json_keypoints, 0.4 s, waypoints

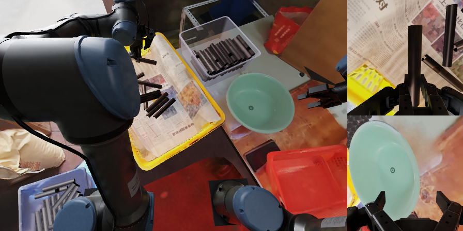R 364 -584 137, 13 52 -85, -20 -82 -53, 88. L 669 120 83, 0 0 -100, -95 31 0, 22. Camera 79 0 752, 38 -5 -92, -6 -100 3
{"right": {"points": [348.9, -646.0, 238.4, 374.8, -539.7, 165.5, 353.4, -628.1, 108.2]}, "left": {"points": [669.7, 119.9, 203.5, 649.7, 126.2, 83.5, 689.2, 113.5, 83.4]}}

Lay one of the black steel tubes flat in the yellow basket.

{"right": {"points": [348.8, -646.8, 238.3, 375.1, -540.3, 165.8, 353.6, -628.6, 108.2]}, "left": {"points": [669.7, 120.0, 179.8, 659.8, 122.8, 59.8, 678.9, 116.7, 59.8]}}
